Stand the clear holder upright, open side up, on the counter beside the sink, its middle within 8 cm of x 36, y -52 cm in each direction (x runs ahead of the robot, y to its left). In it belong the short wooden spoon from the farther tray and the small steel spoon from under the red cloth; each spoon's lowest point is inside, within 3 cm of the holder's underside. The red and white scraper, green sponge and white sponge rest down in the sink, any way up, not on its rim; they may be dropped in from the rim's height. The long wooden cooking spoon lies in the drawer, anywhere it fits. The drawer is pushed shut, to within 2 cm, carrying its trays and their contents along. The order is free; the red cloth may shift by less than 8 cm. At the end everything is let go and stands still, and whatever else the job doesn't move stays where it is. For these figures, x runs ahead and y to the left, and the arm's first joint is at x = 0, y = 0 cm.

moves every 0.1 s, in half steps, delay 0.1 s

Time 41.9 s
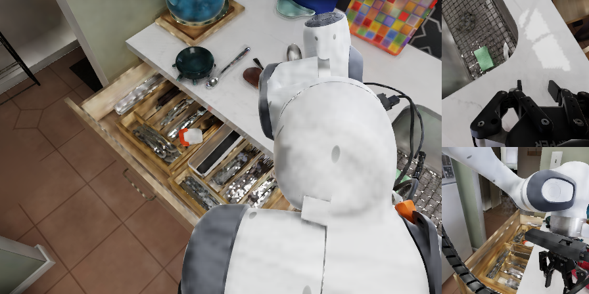C561 R567673348532593480407526474053e514567254

R388514500523528504500
R388514500523528504505
R388514500523526504505
R391514500524526505500
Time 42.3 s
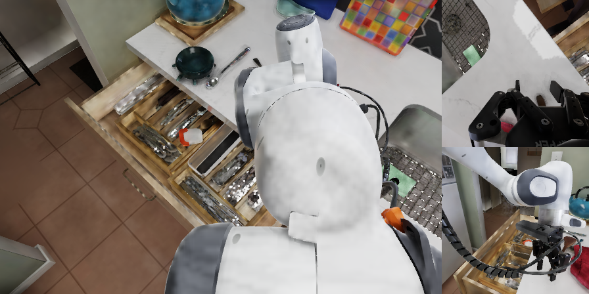C561 R554673350530594485405528487061e512566251

R391514500524526505506
R392512499523526504506
R394512497523526504500
R394512497523526504505
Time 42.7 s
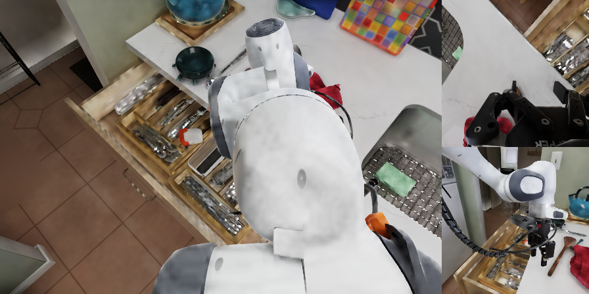C561 R539674352529595491404529501069e509564248

R395512498521526503505
R398512498521526503500
R399512500521526500505
R402512499521526500505
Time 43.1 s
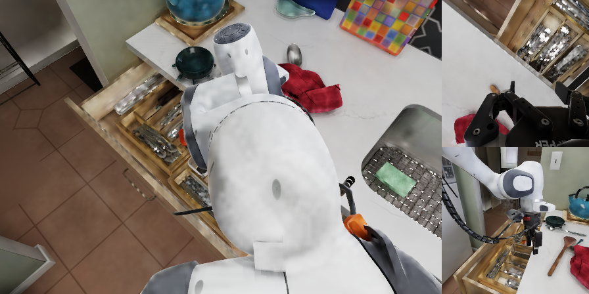C561 R521675354528596497405528517075e506564246

R405512499521526500500
R405516502521526500506
R408520505523526499506
R410524506523526499505
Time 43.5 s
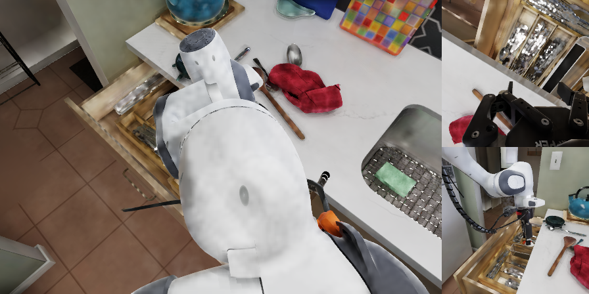C561 R508676355528596502408526530083e504564245

R414538513523526499500
R419552517523528499500
R425562522523528499500
R438574528521528497500
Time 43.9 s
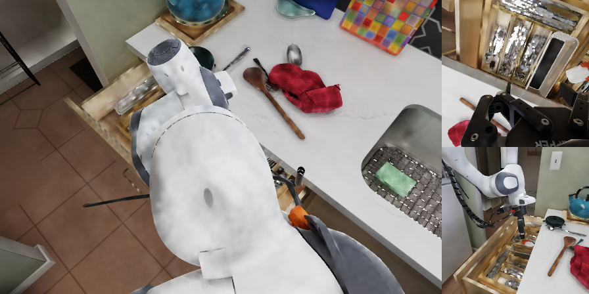C561 R493680357529595509414522546085e499565247

R448576532518524497500
R461570532517522496500
R471560533515518498500
R478546528513514498500
